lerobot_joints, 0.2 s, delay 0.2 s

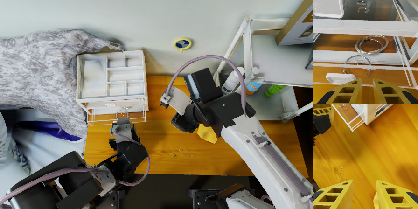R joints 23 78 62 -54 -13 -30, 259 -77 158, 22 34 -92, 83 -56 -1, 27. L joints -51 96 8 51 -49 -33, 265 107 41, 92 8 -39, 10 -99 4, 12. Camera 65 -4 776, 35 0 -94, -1 -100 0
{"right_j1.pos": 23.4, "right_j2.pos": 77.8, "right_j3.pos": 62.1, "right_j4.pos": -54.2, "right_j5.pos": -12.6, "right_j6.pos": -29.8, "right_grip.pos": 29, "left_j1.pos": -50.7, "left_j2.pos": 96.0, "left_j3.pos": 8.0, "left_j4.pos": 50.7, "left_j5.pos": -49.1, "left_j6.pos": -32.6, "left_grip.pos": 13}

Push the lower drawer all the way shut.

{"right_j1.pos": 23.4, "right_j2.pos": 77.9, "right_j3.pos": 62.5, "right_j4.pos": -54.3, "right_j5.pos": -12.7, "right_j6.pos": -29.8, "right_grip.pos": 30, "left_j1.pos": -42.6, "left_j2.pos": 101.5, "left_j3.pos": 12.0, "left_j4.pos": 56.9, "left_j5.pos": -41.2, "left_j6.pos": -22.6, "left_grip.pos": 12}
